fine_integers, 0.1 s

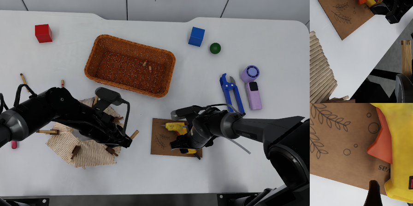R 198 -176 40, -1 0 -100, 25 -97 0, 53. L 172 29 203, -13 -63 -76, -49 -63 60, 6. Camera 3 7 862, 38 -8 -92, -2 -100 7
19783,-17577,3951,31149,3994,-216,5255,17162,2860,20338,23441,-6853,744,607

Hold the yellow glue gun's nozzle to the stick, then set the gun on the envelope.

19880,-17697,2847,31146,4135,-72,5212,17160,2869,20330,23443,-6858,742,0
